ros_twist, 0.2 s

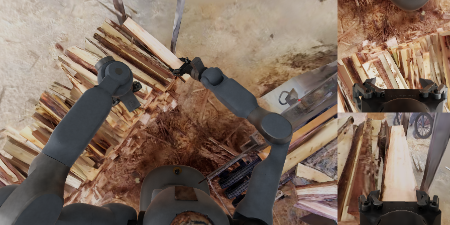R 744 52 900, 52 60 -61, 75 -66 0, 77. L 469 243 1130, 14 10 -98, -60 80 0, 94. Camera 220 59 1937, 23 1 -97, 4 -100 0

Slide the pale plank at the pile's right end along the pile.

right_twist: {linear: {x: -0.078, y: -0.098, z: -0.001}, angular: {x: 0.02, y: 0.02, z: 0.03}}
right_gripper: {position: 0.036}
left_twist: {linear: {x: 0.000, y: 0.000, z: 0.000}, angular: {x: 0.00, y: 0.00, z: 0.00}}
left_gripper: {position: 0.095}
